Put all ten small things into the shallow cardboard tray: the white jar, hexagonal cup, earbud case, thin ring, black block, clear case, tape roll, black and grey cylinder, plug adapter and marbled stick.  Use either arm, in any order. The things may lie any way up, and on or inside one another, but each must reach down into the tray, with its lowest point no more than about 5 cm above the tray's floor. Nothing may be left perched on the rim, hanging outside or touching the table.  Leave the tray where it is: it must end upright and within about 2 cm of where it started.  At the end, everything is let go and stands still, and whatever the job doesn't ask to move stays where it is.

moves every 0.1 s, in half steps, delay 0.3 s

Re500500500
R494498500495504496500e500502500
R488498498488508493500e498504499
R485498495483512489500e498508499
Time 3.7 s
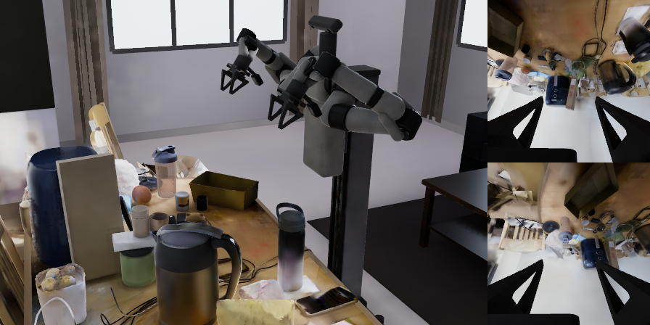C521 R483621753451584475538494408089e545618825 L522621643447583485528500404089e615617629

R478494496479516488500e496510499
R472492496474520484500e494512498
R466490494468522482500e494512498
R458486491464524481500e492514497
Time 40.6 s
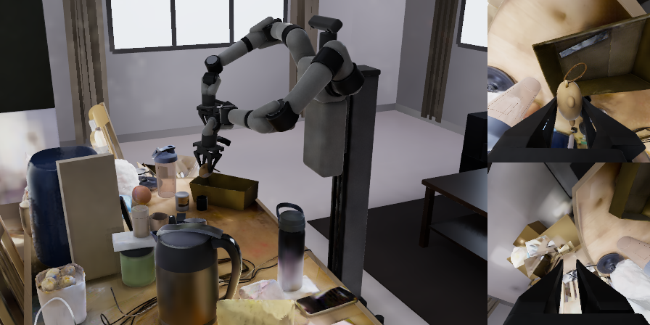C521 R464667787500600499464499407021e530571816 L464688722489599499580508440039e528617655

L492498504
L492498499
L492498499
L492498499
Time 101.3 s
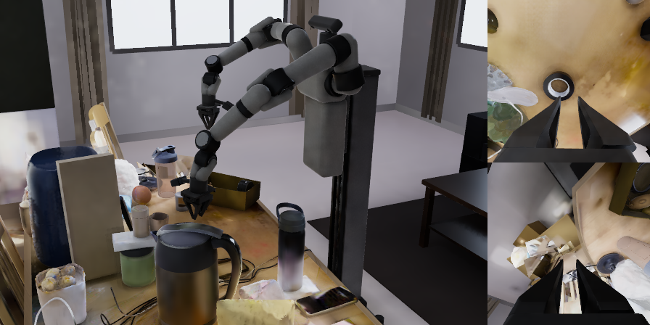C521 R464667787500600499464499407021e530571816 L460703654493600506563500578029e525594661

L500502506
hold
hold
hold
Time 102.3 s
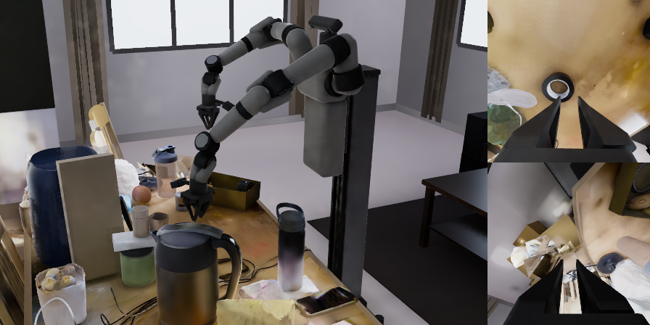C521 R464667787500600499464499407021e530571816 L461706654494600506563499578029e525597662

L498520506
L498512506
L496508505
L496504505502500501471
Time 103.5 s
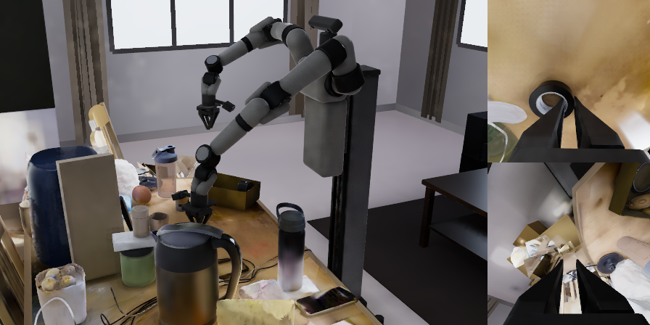C521 R464667787500600499464499407021e530571816 L461716655494600506564499577016e524605665

L501432498495496502490
L504422506495496502490
L501448504
L495476490e507486486
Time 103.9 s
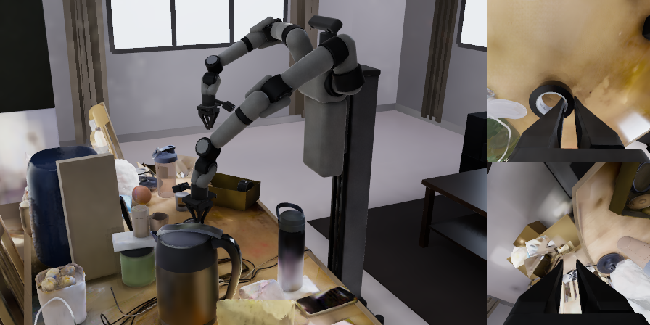C521 R464667787500600499464499407021e530571816 L462709658495600508565497576016e524599663

L500496487e505500487
L505500487
L505502493
L505502493
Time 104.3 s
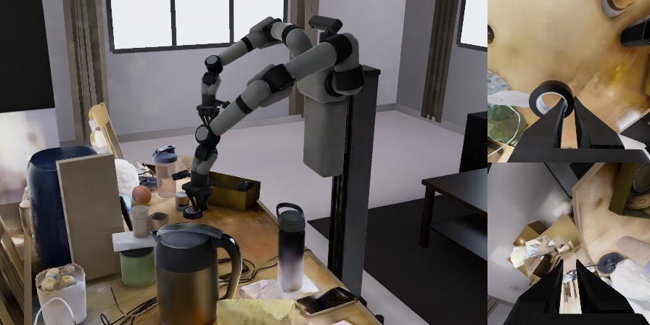C521 R464667787500600499464499407021e530571816 L461700660494600507564499577016e526591661

L502500494
L503500497
hold
hold
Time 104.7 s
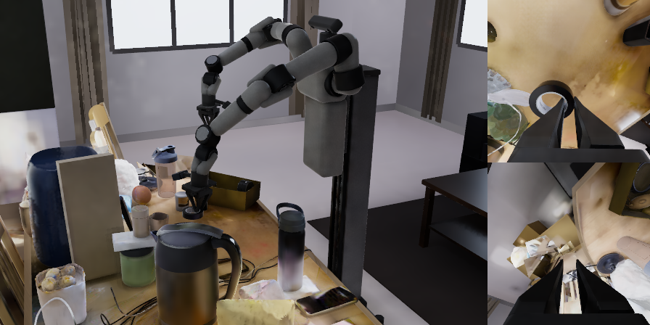C521 R464667787500600499464499407021e530571816 L461700659494600506564499577016e526591660

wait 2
L509488527
L520478552
L514474556
L508468554
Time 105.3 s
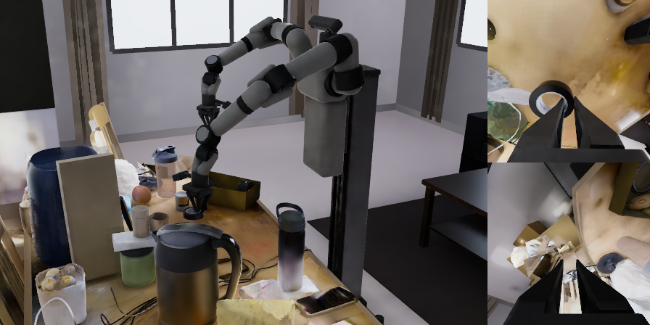C521 R464667787500600499464499407021e530571816 L463700659494600506563499577016e526591660

L513468553
L514468560
L514470562
L516472561
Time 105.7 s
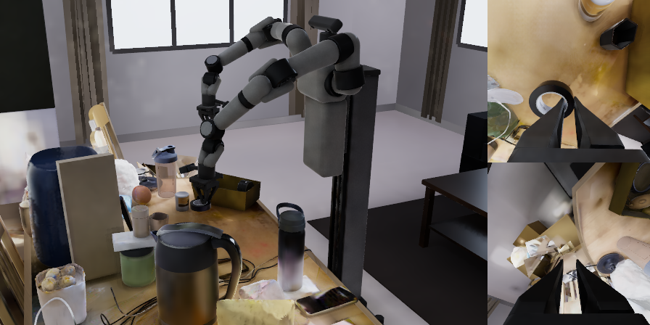C521 R464667787500600499464499407021e530571816 L467697670495600506563499577016e527586660

L514472560502502501490
L515474563
L514476567e498494506
L517478570e495496507
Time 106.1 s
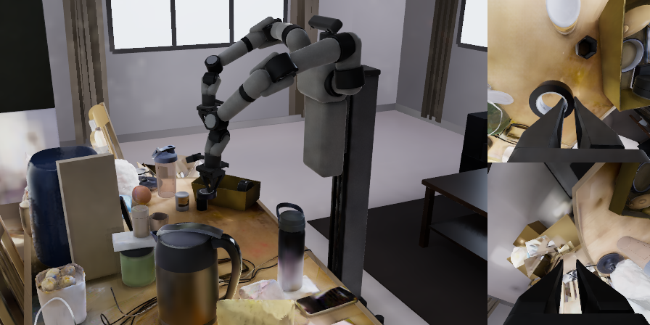C521 R464667787500600499464499407021e530571816 L472692683495600506564499577016e527582661

L519484571
L524490570
L520490575
L520496580
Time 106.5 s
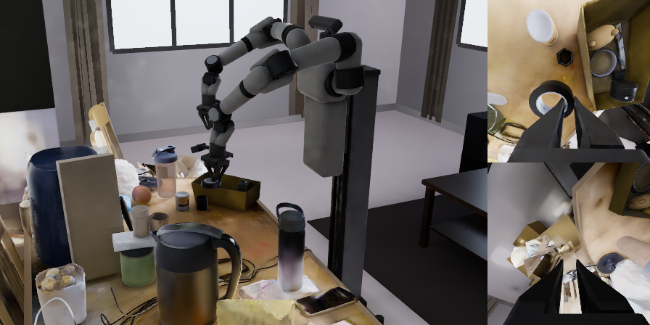C521 R464667787500600499464499407021e530571816 L476687694494600506563499578016e527581662

L521504578504502501490e486490550
L522508576e486488557
L515524565
L509540558
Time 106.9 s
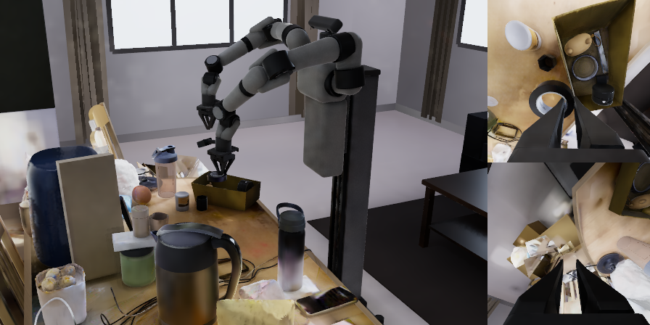C521 R464667787500600499464499407021e530571816 L480687707495600506563499578016e525581666

L516550550
L511556534e487526547
L501556522e490524545
L496546518
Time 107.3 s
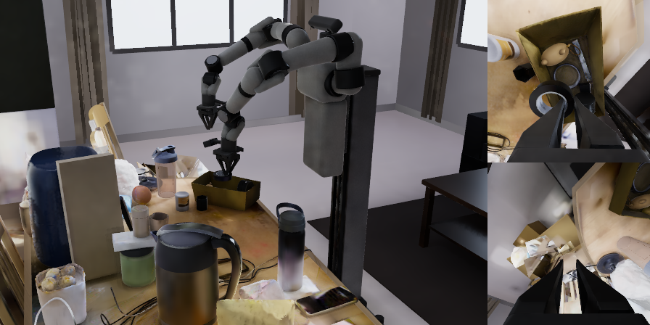C521 R464667787500600499464499407021e530571816 L484692719494600507564498577016e522584674

L496536522
L503534516
L498528510
L496522511
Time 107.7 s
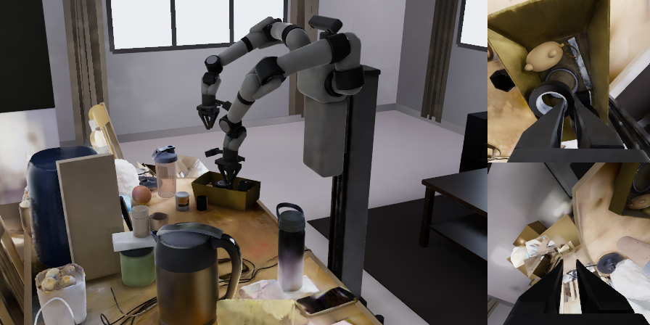C521 R464667787500600499464499407021e530571816 L485702721494600506563499577016e520589680

L496518511
L497514509
L495510509
L495510509
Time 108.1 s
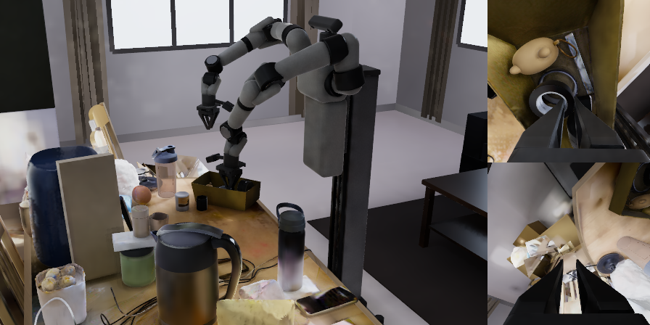C521 R464667787500600499464499407021e530571816 L486707722495600506563498578016e520594681

L497512509
L497512509
L496510511
L494506511504502501514
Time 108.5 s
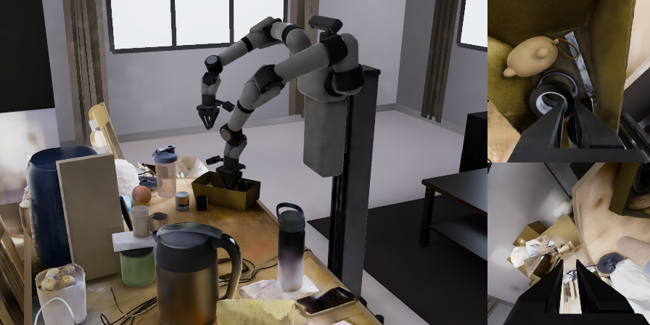C521 R464667787500600499464499407021e530571816 L486709722495600506563498578016e520595681

L495502509504502501510
L495502509502502501508
L495502507
L497502508
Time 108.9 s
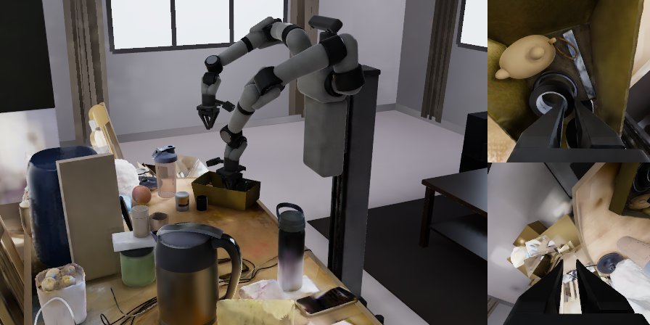C521 R464667787500600499464499407021e530571816 L486711722495600507563498577020e520597681

L498500506
L499500504
hold
hold
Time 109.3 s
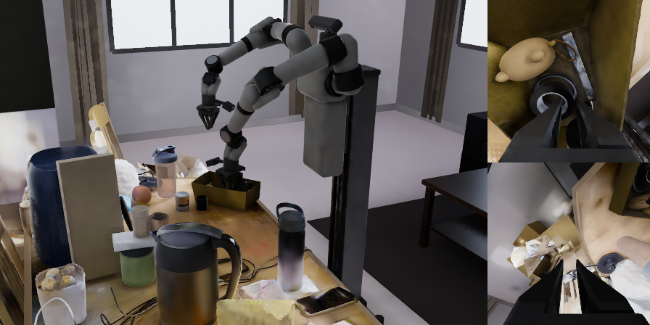C521 R464667787500600499464499407021e530571816 L486711723495600507564498577024e520597682

hold
L498488499
L497476501
L496458499
L495444496
L477434470
L458430451
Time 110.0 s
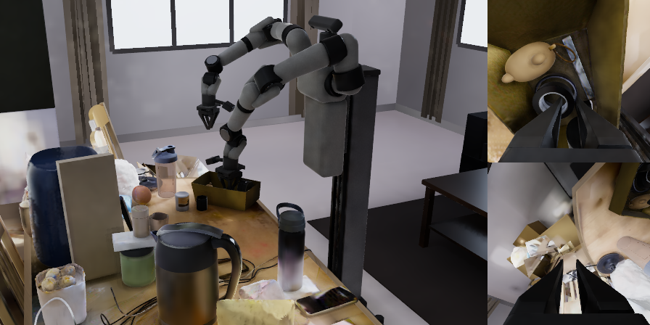C521 R464667787500600499464499407021e530571816 L485709723494600507565498576024e520595682

L447448440501494504540
L445468440501494509540
L449482446503492510540
L443486445505490515533
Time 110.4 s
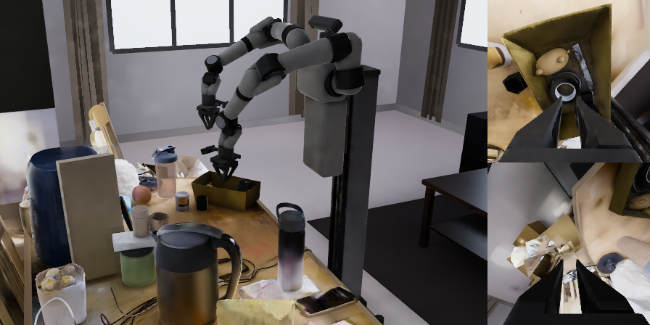C521 R464667787500600499464499407021e530571816 L480697719494599508564497576031e521586680

L441492445506488519521
L445496442508486520508
L446502442508486520500
L450510439506486519500
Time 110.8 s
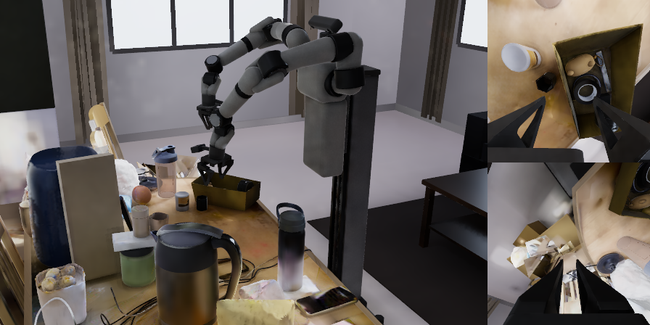C521 R464667787500600499464499407021e530571816 L470694709486598511561500579085e522584675

L452510440507486517500
L453512443507486517500
L452514440508486520500
L453516443507486517500
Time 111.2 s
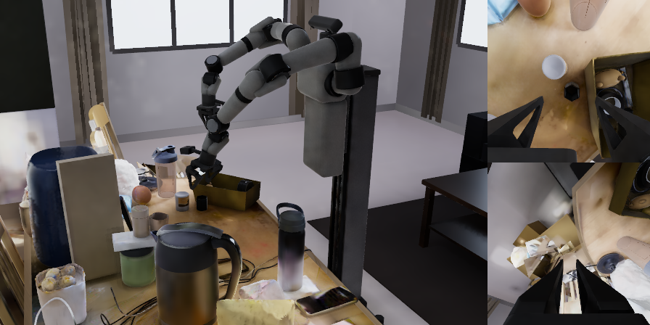C521 R464667787500600499464499407021e530571816 L458694699470594515554504584089e523586670

L455520441507486517500
L453518443508488520500e505542474
L458520446508488518500
L455520443508486518500
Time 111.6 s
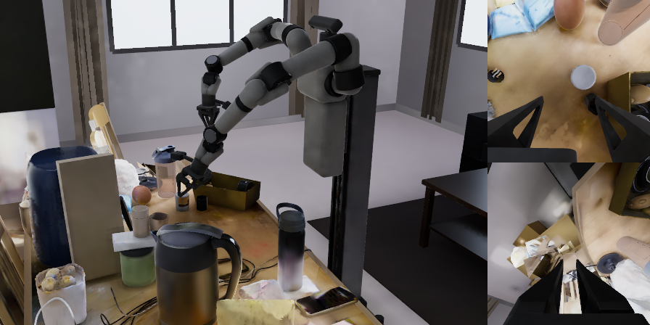C521 R464667787500600499464499407021e530571816 L447697689456588516546507589089e524592666

L451518446508486518500
L454518451508486518500
L454520456510488519500
L453522464510490519500
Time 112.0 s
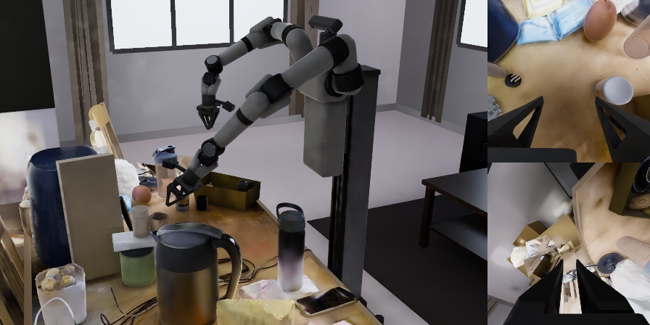C521 R464667787500600499464499407021e530571816 L437701678443581516538508592089e524600663

L457524465508488518500
L476516483507492511500
L489512500505498504500
L485504499505498504500
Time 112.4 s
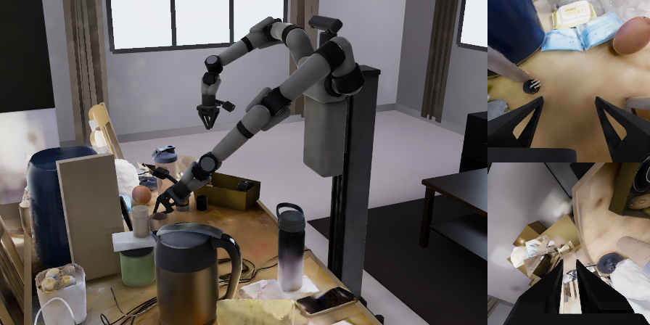C521 R464667787500600499464499407021e530571816 L427704666431571514528508596089e524610665

L482502491504496506500
L486508491504496506500
L488510493504496506500
L494504500504496508500
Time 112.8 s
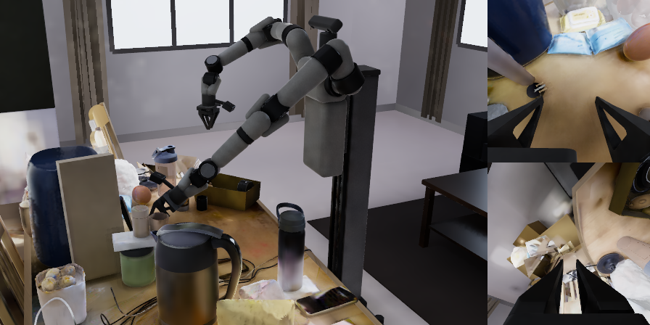C521 R464667787500600499464499407021e530571816 L423706663427567514525507597089e523617671

L498504512503498503500e500510519
L499504508
L499502504
Le516520497
